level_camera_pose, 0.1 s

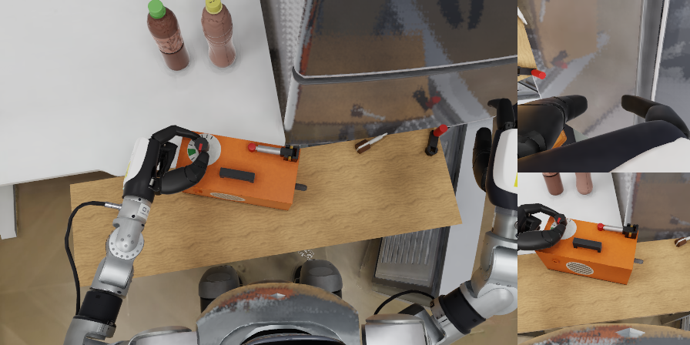R 374 610 220, 1 60 80, -4 -80 60, 38, tips -19 95 190, -19 148 198, -18 100 111, -38 101 108, -57 106 101. L -114 747 213, 90 16 41, -42 4 91, 26, tips 10 101 190, 12 143 195, 12 102 112, 31 108 109, 50 113 101. Camera 891, 0 98 21, 100 0 0
R594652305501560580496420560038t500500500i500500500m500500500r500500500l500500500 L472687303590516541458504591026t500500500i500500500m500500500r500500500l500500500

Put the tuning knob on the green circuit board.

R594653305500560580496420560040t500501500 L472689303590516541458504591000t500499500
